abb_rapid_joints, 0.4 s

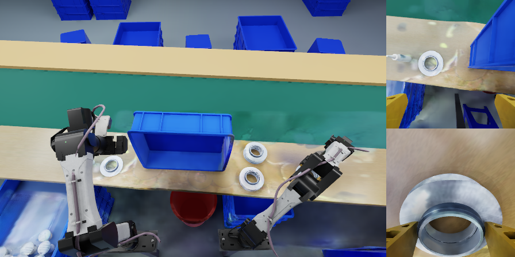R joints -53 132 108 -68 0 -1, 270 -580 30, 0 1 -100, -78 -62 -1, 68. L joints 13 77 98 -83 6 11, 278 281 304, 48 1 -88, 2 -100 0, 94. Camera -116 -24 974, 57 -1 -82, -2 -100 -1
T_ROB_R: MoveAbsJ [-52.6,131.6,108.4,-67.7,0.0,-0.8], vmax, fine, tool0;
T_ROB_R: g_MoveTo 67.6;
T_ROB_L: MoveAbsJ [13.4,77.0,97.8,-82.8,6.0,11.1], vmax, fine, tool0;
T_ROB_L: g_MoveTo 94.0;

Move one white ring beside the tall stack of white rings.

T_ROB_R: MoveAbsJ [-52.4,130.8,113.6,-74.1,0.0,-0.8], vmax, fine, tool0;
T_ROB_R: g_MoveTo 65.6;
